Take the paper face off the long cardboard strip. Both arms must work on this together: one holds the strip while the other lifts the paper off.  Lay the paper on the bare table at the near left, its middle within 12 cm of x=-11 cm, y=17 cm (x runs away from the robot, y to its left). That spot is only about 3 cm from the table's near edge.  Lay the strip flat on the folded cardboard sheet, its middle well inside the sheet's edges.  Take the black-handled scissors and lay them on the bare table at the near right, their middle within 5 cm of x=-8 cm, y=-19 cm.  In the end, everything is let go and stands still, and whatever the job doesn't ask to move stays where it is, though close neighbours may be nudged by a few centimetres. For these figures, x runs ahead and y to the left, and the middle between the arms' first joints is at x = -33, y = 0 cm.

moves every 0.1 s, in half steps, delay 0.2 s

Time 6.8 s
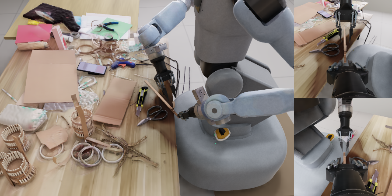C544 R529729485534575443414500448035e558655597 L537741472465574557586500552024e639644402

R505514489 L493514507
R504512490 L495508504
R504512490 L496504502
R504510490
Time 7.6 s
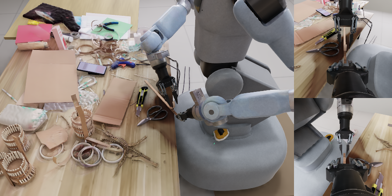C544 R531734480534575443414500448035e558657594 L536745474466575557586500552024e638647404

R504504498500500500483 L499502502500500500490
R504502498500500500483 L499502502500500500490
R504500498500500500476 L500502500500500500485
R504500498500500500485 L500502500500500500490
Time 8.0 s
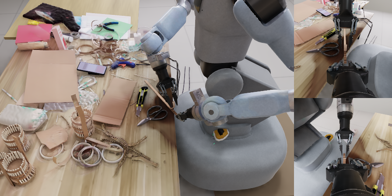C544 R532735480534575443414500448026e558658594 L536745474466575557586500552019e638647404

R504500498498500499492 L500502500500500500495
hold
hold
hold
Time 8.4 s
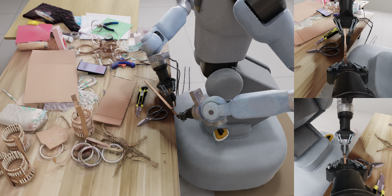C544 R532735480534575443414500448010e558658594 L535745474465574557585500552010e638647404

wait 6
R498484503
R497466505
R490438515
R482420524
R479448518
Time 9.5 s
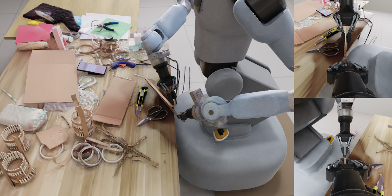C544 R533730480536574442414501449010e558657595 L536745474466574557586500552011e637648404

R487482506
R495500504
R495500504
R495500504
